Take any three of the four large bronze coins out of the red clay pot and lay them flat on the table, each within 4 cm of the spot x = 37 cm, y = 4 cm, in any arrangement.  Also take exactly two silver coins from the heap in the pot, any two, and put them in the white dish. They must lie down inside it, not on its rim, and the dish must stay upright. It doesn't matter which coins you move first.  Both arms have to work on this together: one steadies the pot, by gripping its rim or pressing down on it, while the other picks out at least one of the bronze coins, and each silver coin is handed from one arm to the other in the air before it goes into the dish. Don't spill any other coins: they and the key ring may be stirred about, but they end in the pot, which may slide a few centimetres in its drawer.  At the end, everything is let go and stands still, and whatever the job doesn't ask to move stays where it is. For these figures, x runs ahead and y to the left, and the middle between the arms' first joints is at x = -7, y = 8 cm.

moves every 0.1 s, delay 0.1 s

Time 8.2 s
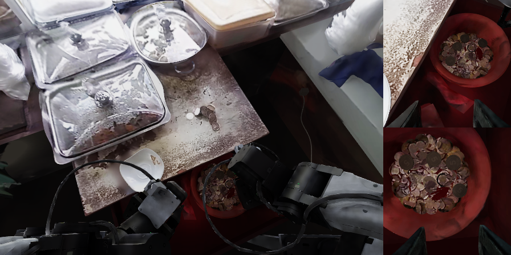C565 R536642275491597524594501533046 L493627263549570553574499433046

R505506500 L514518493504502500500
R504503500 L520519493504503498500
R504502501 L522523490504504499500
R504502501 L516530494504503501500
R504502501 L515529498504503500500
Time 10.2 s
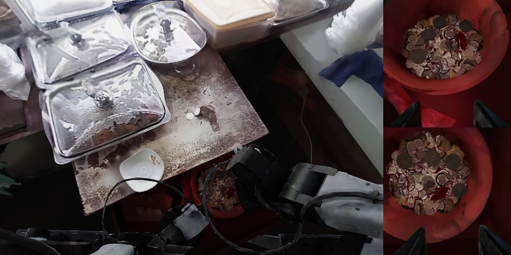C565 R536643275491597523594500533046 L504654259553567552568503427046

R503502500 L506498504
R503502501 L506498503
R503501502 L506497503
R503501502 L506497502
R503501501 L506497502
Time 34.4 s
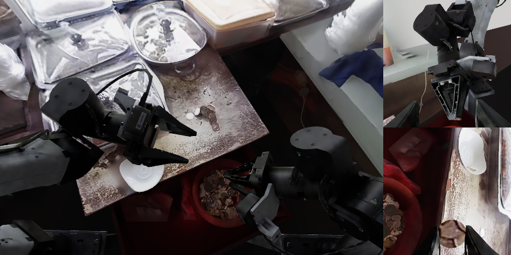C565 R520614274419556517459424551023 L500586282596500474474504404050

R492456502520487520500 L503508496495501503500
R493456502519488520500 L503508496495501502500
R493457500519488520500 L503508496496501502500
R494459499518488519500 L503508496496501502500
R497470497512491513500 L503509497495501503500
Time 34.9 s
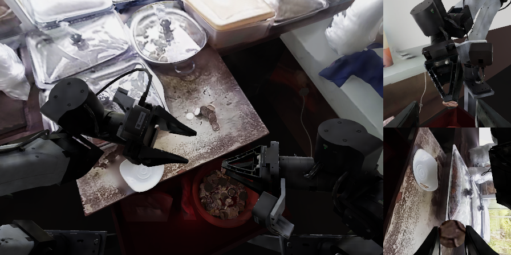C565 R517599276405528515476406525023 L500586282596499473473504404050

R495476498511492512500 L503509497495501503500
R493478500512493512500 L504508497496500503500
R494481501510494511500 L504508497496500502500
R495485501506495509500 L504506497497500501500
R495486501506496509500 L504506497497500501500
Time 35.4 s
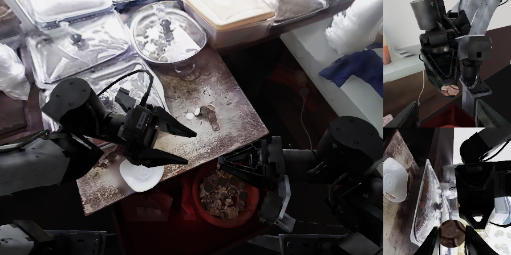C565 R513593276401512507488401509023 L500586282596499473473503404050

R495487501505497508500 L503508497496500502500
R495489501504497507500 L503509497495500503500
R497489501503498505500 L503509497496500503500
R497490501503498505500 L503508497496500502500
R496487500505498506500 L503507497497500502500
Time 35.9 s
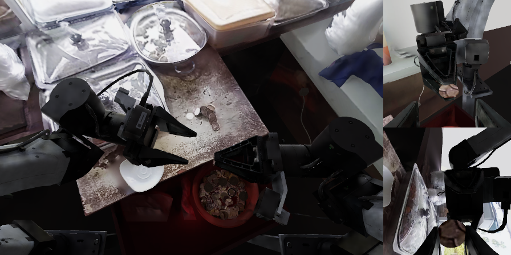C565 R511592278400504503496400502023 L500587282596500473473502404050

R497490500503499505500 L503507497497500502500
R498492500 L503507497497500502500
R500491500 L503507497497500502500
R500490500 L503507497497500502500
R500490500502501502500 L503507497497500502500
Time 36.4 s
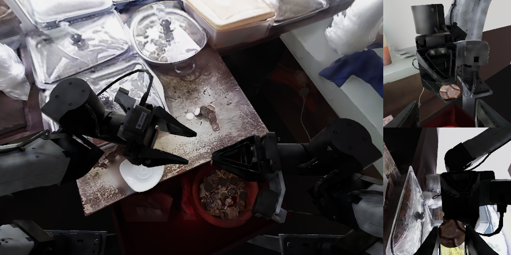C565 R510592277400502502498400502023 L500586282596500473473502404050

R500490501502501502500 L503507497497500502500
R500490501503501502500 L503507497497500502500
R500489501503501502500 L503506498
R500489501503501502500 L502505499
R500489501503502502500 L501505500
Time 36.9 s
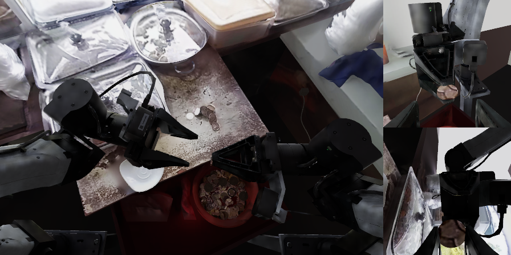C565 R510592277400502501498400502023 L501587281596500472472501404050

R500489501503502502500 L501505501
R500488501503502503500 L501505501
R501488502504502503500 L501505501
R501488502504502503500 L501505501
R501488502503502502500 L501504501
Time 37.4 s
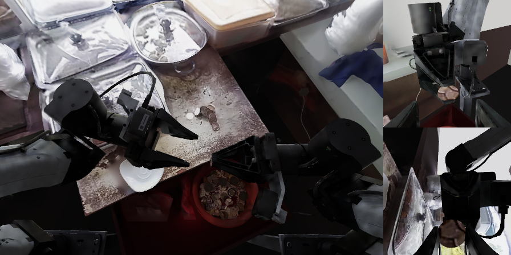C565 R510592277400502501498400503023 L501587281596500472472500404050

R501488502503502502500 L501504500
R501488502504502503500 L500503500
R501487502505502503500 L500503500
R501487502504502503500 L500503500
R501488502504502503500 L500503500
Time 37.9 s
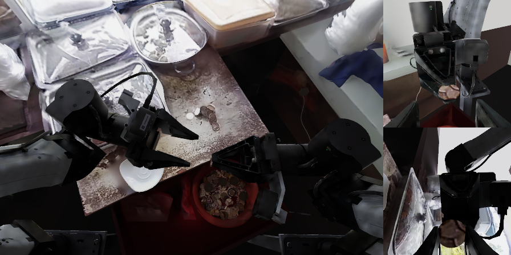C565 R510592277400502501498400503023 L501588281596500472472500404050

R501488502504502503500 L500502500
R501488502503502502500 L500502500
R501489502503502502500
R501488502504502503500
R501487503504502503500
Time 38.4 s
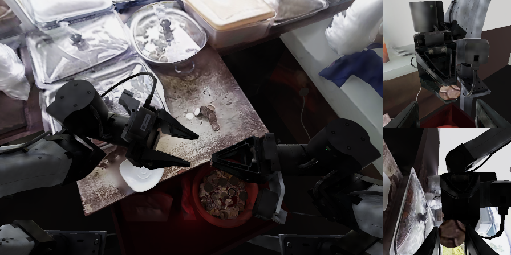C565 R510592277400502501498400503023 L501588281596501472472500404050

R501487503504502503500
R501488502503502503500
R501488502503502503500
R501488502503502502500
R501489502503502502500
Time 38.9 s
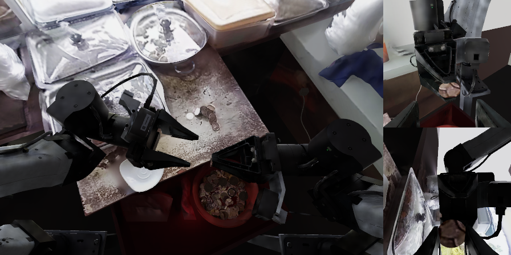C565 R510592277400502501498400503023 L501588281596501473473499404050

R501488502504502503500
R501487503505502503500
R501488503504502503500
R501489502504502502500
R501489503504502502500
